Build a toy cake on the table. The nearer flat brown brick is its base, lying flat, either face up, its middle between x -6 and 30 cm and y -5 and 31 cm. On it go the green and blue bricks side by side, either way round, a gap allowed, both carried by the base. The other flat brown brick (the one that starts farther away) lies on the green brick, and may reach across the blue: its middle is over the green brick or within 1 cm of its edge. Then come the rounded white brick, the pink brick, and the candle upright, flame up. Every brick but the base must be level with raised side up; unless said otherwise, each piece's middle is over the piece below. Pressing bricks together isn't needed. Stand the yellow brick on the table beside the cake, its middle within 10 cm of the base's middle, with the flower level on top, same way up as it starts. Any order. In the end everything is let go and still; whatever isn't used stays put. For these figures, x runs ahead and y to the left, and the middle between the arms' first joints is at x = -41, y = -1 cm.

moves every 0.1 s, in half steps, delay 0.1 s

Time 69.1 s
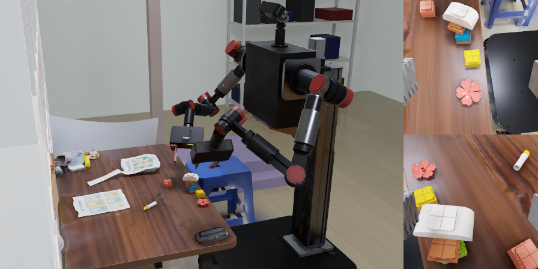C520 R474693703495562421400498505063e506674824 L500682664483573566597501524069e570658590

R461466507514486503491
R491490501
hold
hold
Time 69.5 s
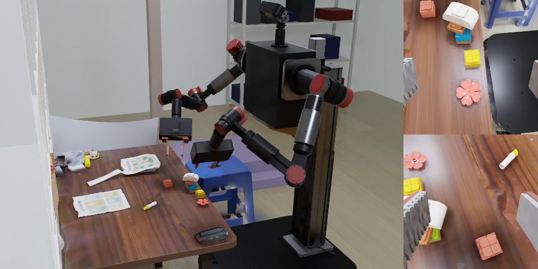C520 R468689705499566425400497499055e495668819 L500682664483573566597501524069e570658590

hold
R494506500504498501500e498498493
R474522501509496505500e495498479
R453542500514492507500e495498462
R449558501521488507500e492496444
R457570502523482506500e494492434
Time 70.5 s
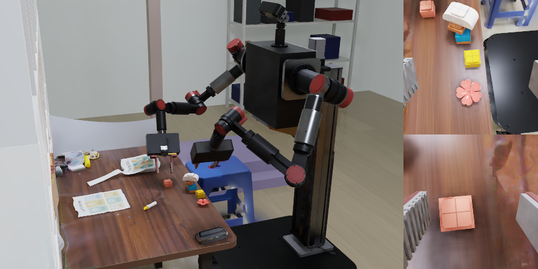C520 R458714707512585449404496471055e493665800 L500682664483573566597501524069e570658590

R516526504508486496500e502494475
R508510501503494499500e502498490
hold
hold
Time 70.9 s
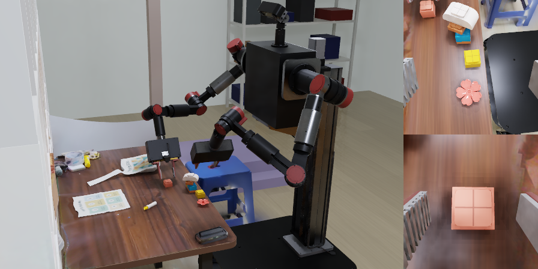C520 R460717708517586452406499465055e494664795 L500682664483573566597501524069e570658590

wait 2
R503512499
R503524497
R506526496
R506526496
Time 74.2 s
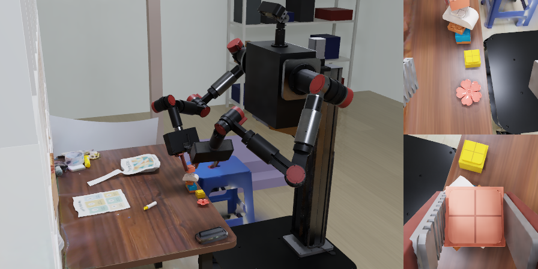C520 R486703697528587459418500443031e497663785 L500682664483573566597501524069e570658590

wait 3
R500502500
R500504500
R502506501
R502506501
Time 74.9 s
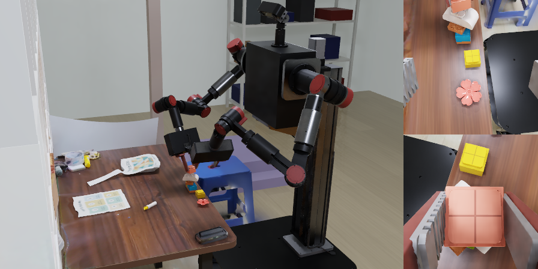C520 R486703697528586458417500444031e498663785 L500682664483573566597501524069e570658590

R502506501
R502506501
R502506501
R500506500
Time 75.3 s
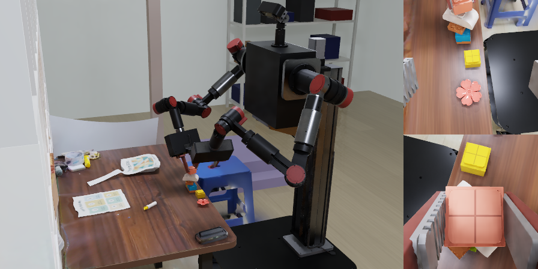C520 R487704697528586458417500444031e499664785 L500682664483573566597501524069e570658590

R500506500
R500506500
R500504500
hold
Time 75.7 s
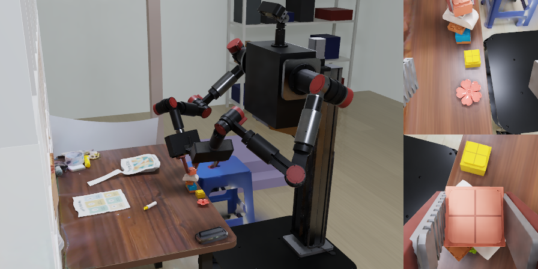C520 R487705697528586458417500444031e499664785 L500682664483573566597501524069e570658590

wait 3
R496500501
R493500502501500503490
R497502501
R500504500
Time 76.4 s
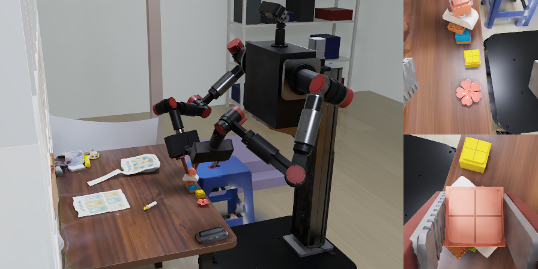C520 R486705697528587459418499443031e499664785 L500682664483573566597501524069e570658590

R500502500500500500514
R500500500500500500514
R500500500500500500508
hold
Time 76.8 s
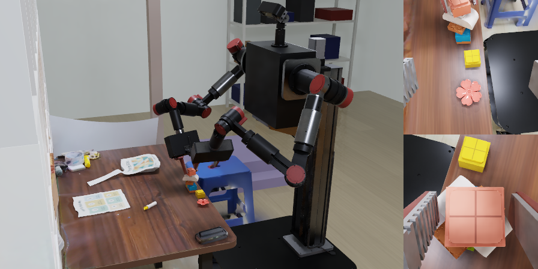C520 R486705697527587459417499444044e499664785 L500682664483573566597501524069e570658590

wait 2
R499486502
R496470505
R492446510500500500526
R488428515500500500526
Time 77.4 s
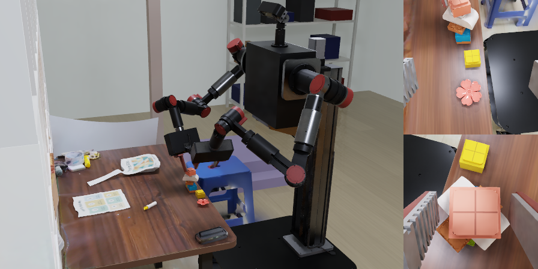C520 R485701698527587459418499443049e497663785 L500682664483573566597501524069e570658590

R468428535500500500517
R453434555500500500505
R443436563
R445436563
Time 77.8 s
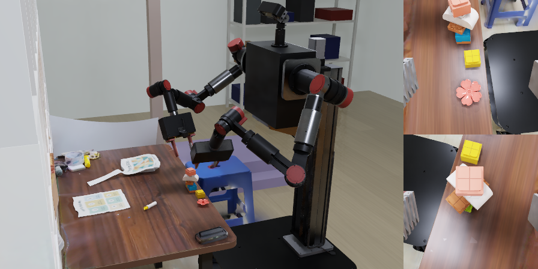C520 R478686707528587459417500444070e490658787 L500682664483573566597501524069e570658590

R449440558
R453446553
R475470527e489488500
R494492506e503500491
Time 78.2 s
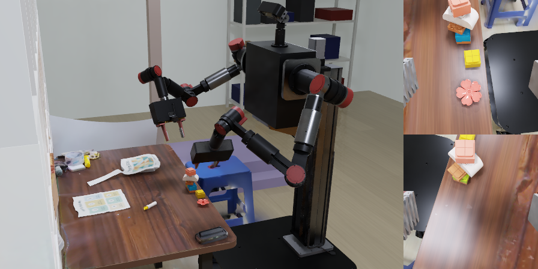C520 R467674718526587459417499444070e483652792 L500682664483573566597501524069e570658590

hold
hold
hold
L499514502498498495500e494502506
L497548508489494483500e479506522
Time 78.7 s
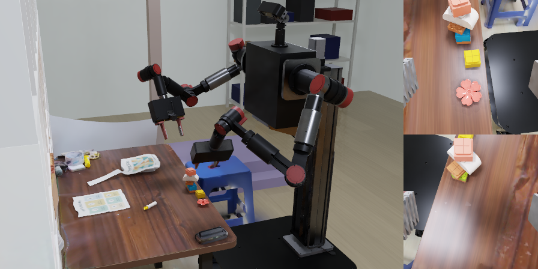C520 R468674718527587459417499444070e483652791 L500684663484574565597499525069e569659592

L497586514476488472500e462510546
L500610519463482466500e449512565
L502616518453478466500e442508579
L500602511444478471500e441504587
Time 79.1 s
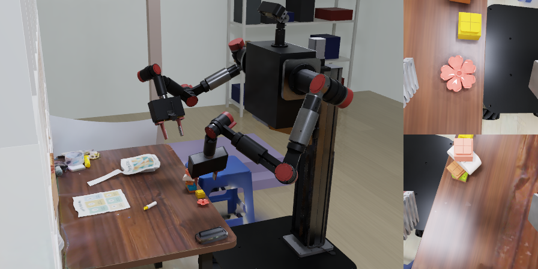C520 R468674718527587459417499444070e483652791 L499703666495588546591486538069e562660601

L495580502443478482500e443498588
L488552498447480494500e454492579
L485526495457486502500e464492564
L489510496473492503500e479492539
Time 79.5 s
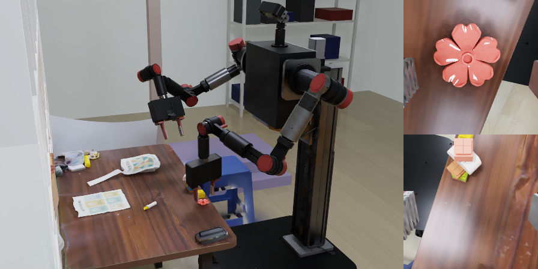C520 R468674718527587459417499444070e483652791 L498719665501600504581497558069e552660617

L494502498491498501500e490496516
hold
hold
hold
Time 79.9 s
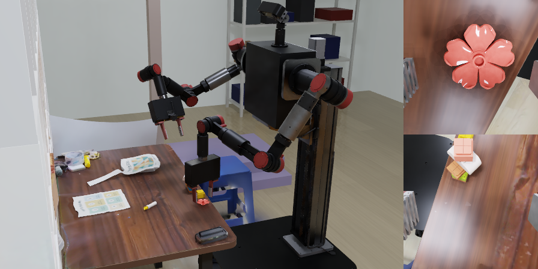C520 R468674718527587459417499444070e483652791 L497719665500600500581500559069e550660622

hold
L502510505
L504522508
L505526510e521526531
L504520508e524530539
L504516506
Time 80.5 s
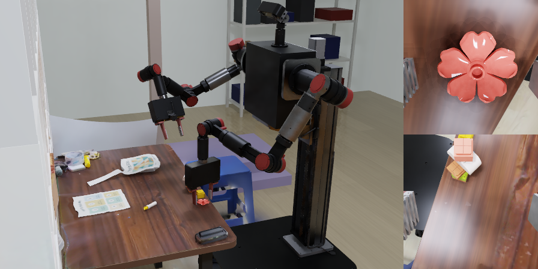C520 R468674718527587459417499444070e483652791 L497723666499600500581501559069e552662624

L502512501
L500506500500500500467
L500502500498500499467e507508515
L500500500500502500477e507508515
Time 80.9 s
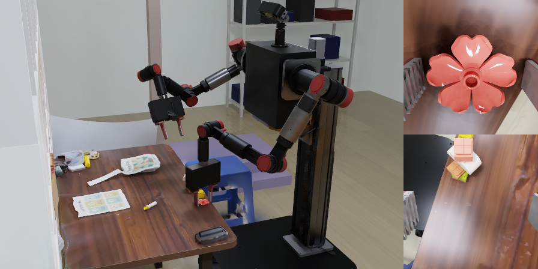C520 R468674718527587459417499444070e483652791 L497725666500600499581501559047e554664627

L501500503500500500489
L500500500500500500492
L500502500500500500492
L502500501500500500492
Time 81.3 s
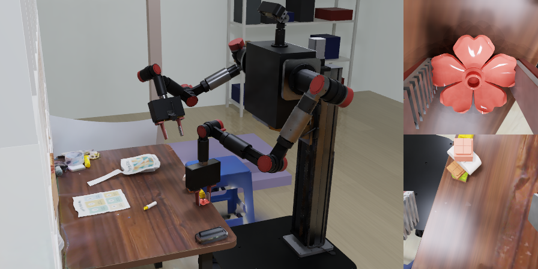C520 R468674718527587459417499444070e483652791 L498725667500600500581500559044e554665628

L500484500
L500468500
L500446506
L498428512e485492529
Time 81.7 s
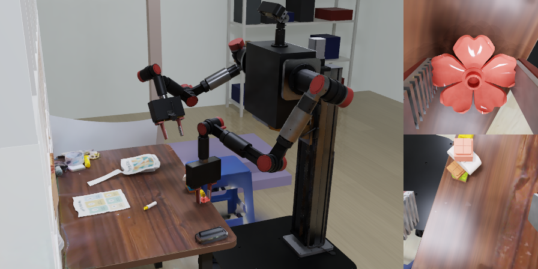C520 R468674718527587459417499444070e483652791 L498719667501600499581500559044e553664629

L497454508e495498526
L501490504
hold
hold
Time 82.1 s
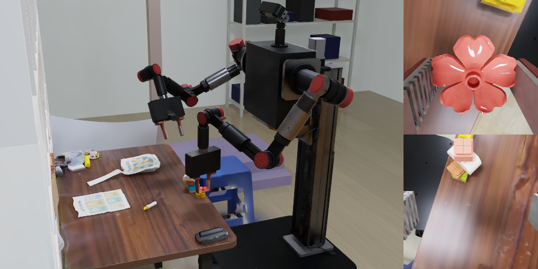C520 R468674718527587459417499444070e483652791 L497712669500600500581500559044e551662634

hold
L498506529e489492513
L495518583495500496490e469472540
L497518590492500497490e462466548
L497504544e484484522
L497500508
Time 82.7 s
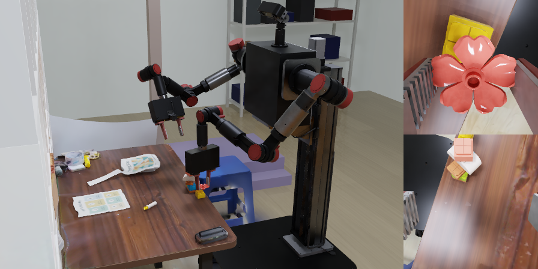C520 R468674718527587459417499444070e483652791 L497715682501600497581501559044e547659639

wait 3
L500502500
L500506500
L500508500e516516521
L501510498e523520525
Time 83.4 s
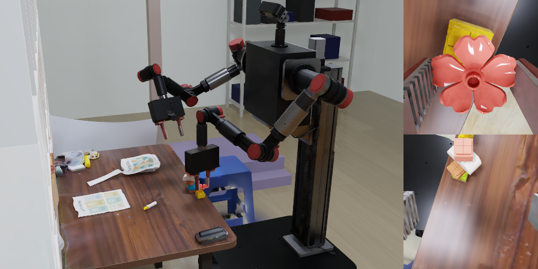C520 R468674718527587459417499444070e483652791 L497716682501600496581502559044e547658640

L504510501
L502506501
L500506500
L498508499e516512521
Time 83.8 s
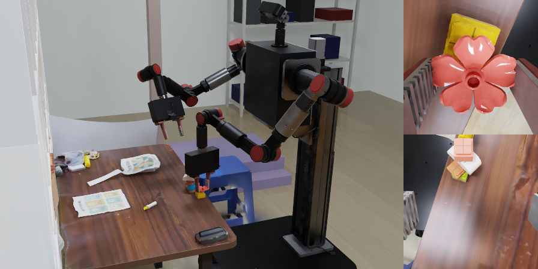C520 R468674718527587459417499444070e483652791 L497718681501600496581502559044e550661643

L500506500e518514526
L504504501
hold
hold
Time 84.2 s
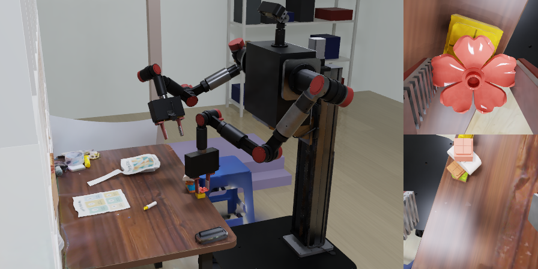C520 R468674718527587459417499444070e483652791 L497719681501600496581502559044e552662645

hold
L501498503503500499490
L502496505
L502496507
L501498504e510506519
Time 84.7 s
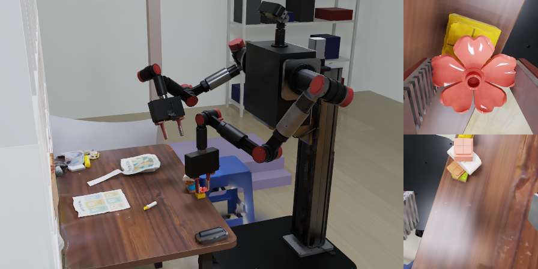C520 R468674718527587459417499444070e483652791 L497718681502600497581501559044e552663646

L500502500e512508519
hold
hold
hold
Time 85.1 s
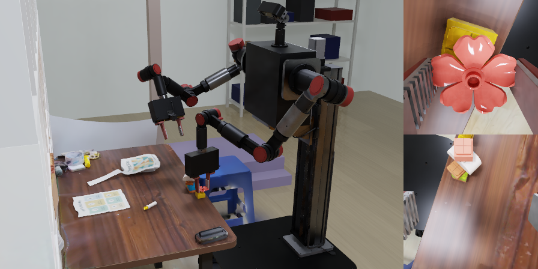C520 R468674718527587459417499444070e483652791 L497718682502600497581500559044e553663648

hold
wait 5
L500502500
L498502499
L500502500
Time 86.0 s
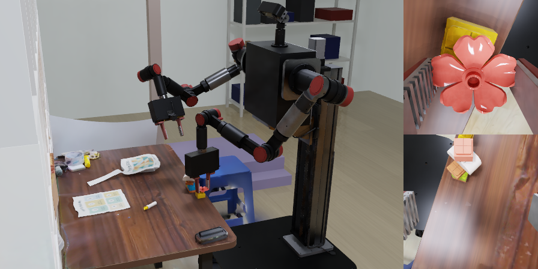C520 R468674718527587459417499444070e483652791 L497719682502600497581501559044e553663648

L500502500500500500519e507504509
L500502500499500502519e507504511
L499502502500500500512
hold
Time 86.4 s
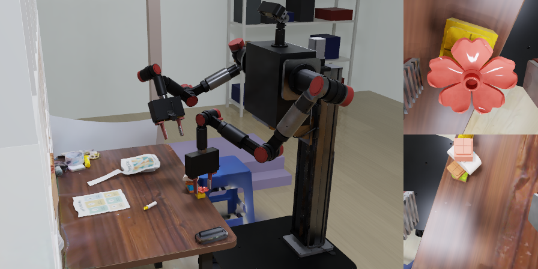C520 R468674718527587459417499444070e483652791 L498719682502600497581500559062e554664649

hold
hold
L500484500
L500468500
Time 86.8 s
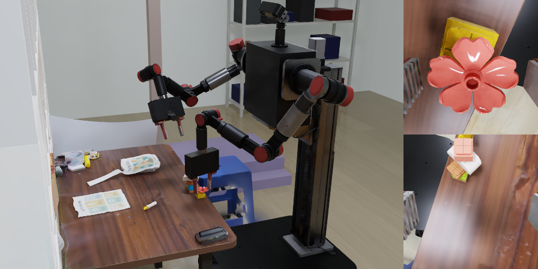C520 R468674718527587459417499444070e483652791 L498718682502600497581500559062e553663650

L498446499
L494428498
L477422494504484508496
L464426489505470515500
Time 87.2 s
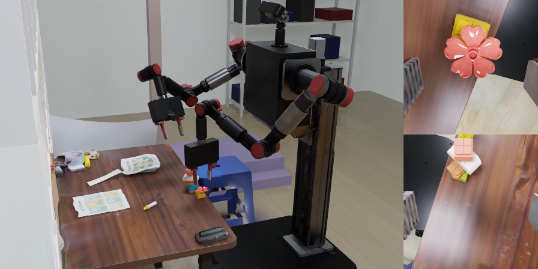C520 R468674718527587459417499444070e483652791 L495704681500600498578501563061e550660651

L479460493503482510500
L494488498
hold
hold
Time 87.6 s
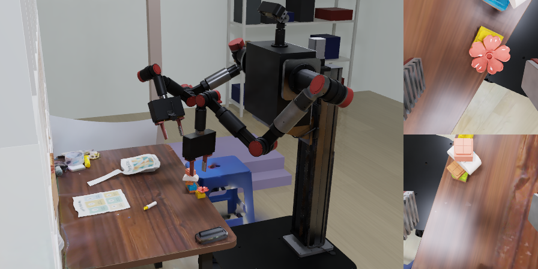C520 R468674718527587459417499444070e483652791 L492698680495600499572504569060e549658652

hold
L494504500499496502500e500500500
L472512496502482507500e501500498
L446524489504466512500e499500496
L426532482504454518500e499500496
L410536474505444523500e499500496
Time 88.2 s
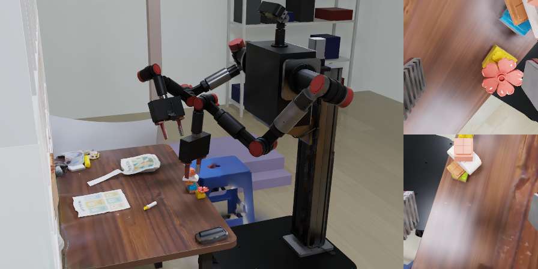C520 R468674718527587459417499444070e483652791 L484702680488599500558507581060e549659651

L400538466505440527500e498500493
L398538459506440530500e499500491
L400536453508444531500e501500492
L408532450511450529500e500500494
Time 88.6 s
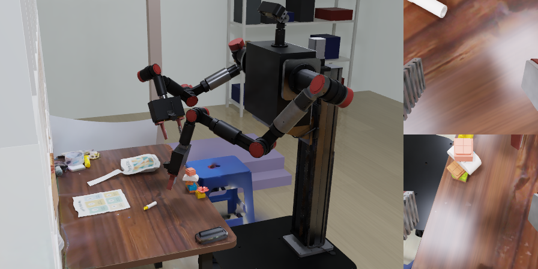C520 R468674718527587459417499444070e483652791 L462710672469595495514509599060e549659650

L421526454509458527500e500502494
L437522462509466522500e500500494
L456514474507476517500e499502496
L476508485503488510500e501502498
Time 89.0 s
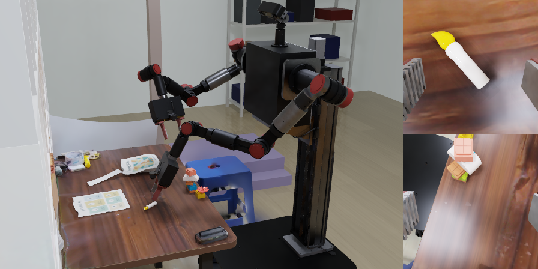C520 R468674718527587459417499444070e483652791 L446715662453588490481500598060e549659649

L490502492e501500498
hold
hold
hold
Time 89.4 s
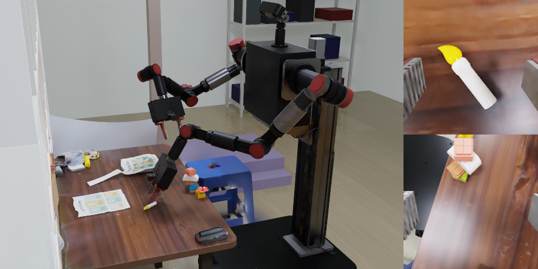C520 R468674718527587459417499444070e483652791 L445716661452587490479500598060e549659648

hold
L499512497
L495524496
L494528494
L494526494
L496524494
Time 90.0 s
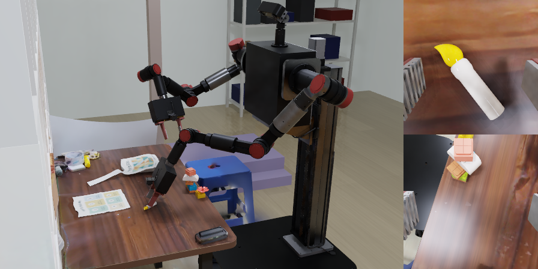C520 R468674718527587459417499444070e483652791 L444720661452587490480500598060e548658648

L498516495
L499510497
L498508499
L497504501500498500460
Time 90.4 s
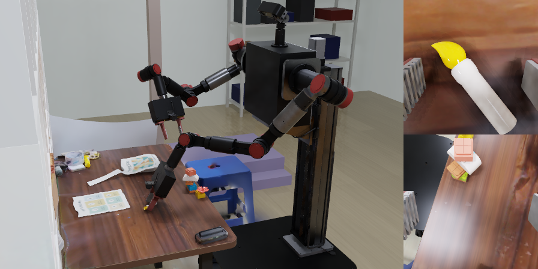C520 R468674718527587459417499444070e483652791 L443724660452587490480500598060e548658647

L498500499500498500460
L500500500500500500460
L500500500500500500469
L500500500500500500481
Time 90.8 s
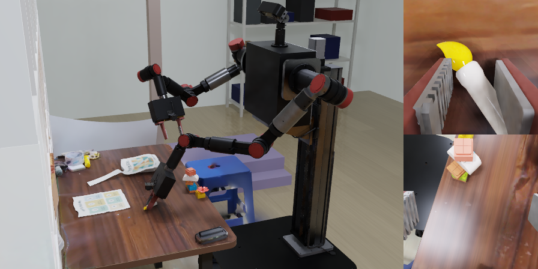C520 R468674718527587459417499444070e483652791 L443724659452587489478500598013e548658647

L500500500500500500493
hold
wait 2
L500484500
L500468500
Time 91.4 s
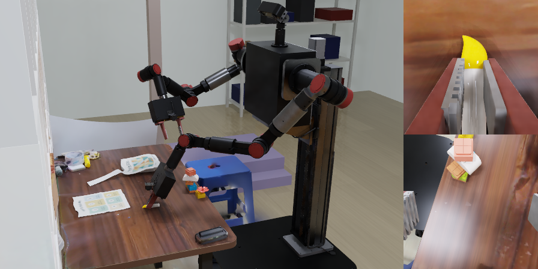C520 R468674718527587459417499444070e483652791 L443723659452587489478501598010e548658647

L500444500
L500428500
L500412500500516500490
L499400502501534503490
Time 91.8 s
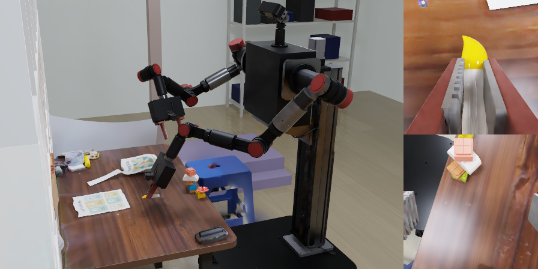C520 R468674718527587459417499444070e483652791 L443708660451587492484500599010e546656646

L500396500502536501491e481484457
L500398500500536500491e473470458
L498402499499538502491
L500416500500536500491
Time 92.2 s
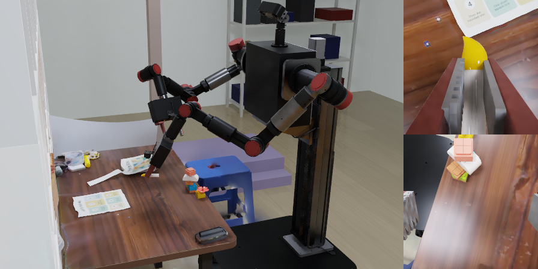C520 R468674718527587459417499444070e483652791 L443687660451587507513500599010e542653639

L499454502500520500491
L498484499
hold
hold
